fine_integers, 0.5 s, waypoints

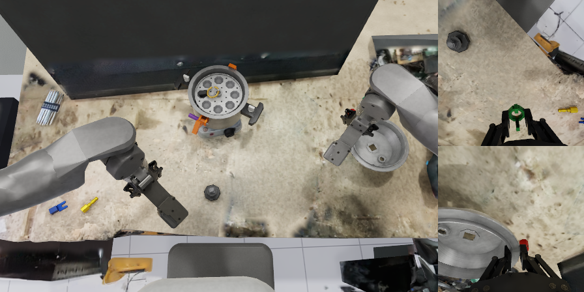R 473 -355 87, 16 -17 -97, 61 79 -4, 13. L 308 161 144, 0 0 -100, -71 70 0, 23. Camera 146 0 849, 34 0 -94, 0 -100 0
47278,-35511,8660,9361,27771,-1703,1308,30754,16150,14400,12082,-28997,-39,2259

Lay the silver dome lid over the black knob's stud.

43357,-29346,8929,998,29067,-601,0,30755,16160,14434,12063,-28998,-56,0
